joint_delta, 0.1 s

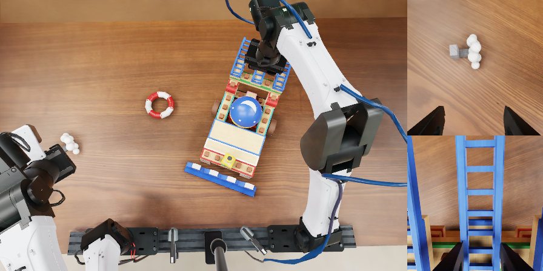R joints 15 127 121 -72 7 36, 464 -147 144, 21 -7 -98, -36 -93 -1, 31. L joints 33 49 47 -53 0 1, 195 377 191, 48 30 -82, 53 -85 0, 45. Camera 61 29 780, 30 -1 -95, -2 -100 0

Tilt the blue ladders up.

R507481469522510504469 L500500500500500500501
